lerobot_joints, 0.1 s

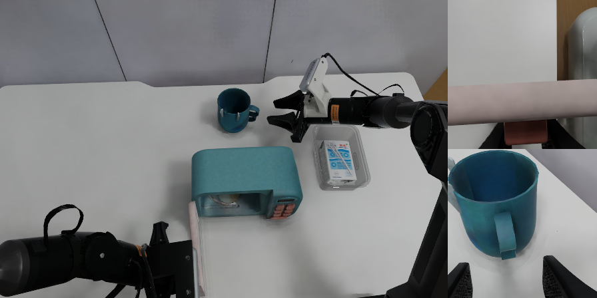R joints -12 128 -73 -93 -60 41, 461 -183 94, 36 82 -45, 91 -42 -3, 44. L joints -57 86 -30 -49 18 74, 102 32 97, -3 -49 -87, -100 -4 6, 19. Camera 11 -30 720, 49 -3 -87, -6 -100 0
{"right_j1.pos": -11.9, "right_j2.pos": 128.1, "right_j3.pos": -72.7, "right_j4.pos": -93.2, "right_j5.pos": -59.9, "right_j6.pos": 41.1, "right_grip.pos": 44, "left_j1.pos": -57.4, "left_j2.pos": 86.3, "left_j3.pos": -29.5, "left_j4.pos": -49.4, "left_j5.pos": 18.2, "left_j6.pos": 74.2, "left_grip.pos": 19}

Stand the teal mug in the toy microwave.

{"right_j1.pos": -11.7, "right_j2.pos": 128.1, "right_j3.pos": -73.3, "right_j4.pos": -92.9, "right_j5.pos": -60.0, "right_j6.pos": 40.3, "right_grip.pos": 44, "left_j1.pos": -57.4, "left_j2.pos": 85.9, "left_j3.pos": -29.5, "left_j4.pos": -49.5, "left_j5.pos": 18.2, "left_j6.pos": 74.0, "left_grip.pos": 17}
